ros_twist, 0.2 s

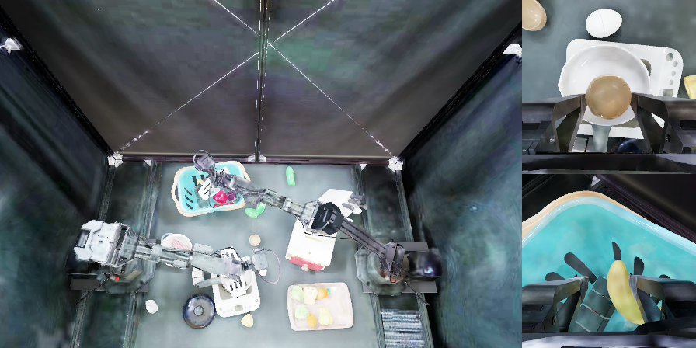R 292 217 87, 30 64 -70, 77 -60 -22, 42. L -46 68 109, 3 -15 -99, -95 -31 1, 42. Camera -187 28 1252, 41 -3 -91, 0 -100 4

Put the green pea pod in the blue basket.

right_twist: {linear: {x: 0.012, y: -0.066, z: 0.081}, angular: {x: -0.02, y: 0.01, z: 0.00}}
right_gripper: {position: 0.042}
left_twist: {linear: {x: 0.000, y: 0.000, z: 0.000}, angular: {x: 0.00, y: 0.00, z: 0.00}}
left_gripper: {position: 0.028}
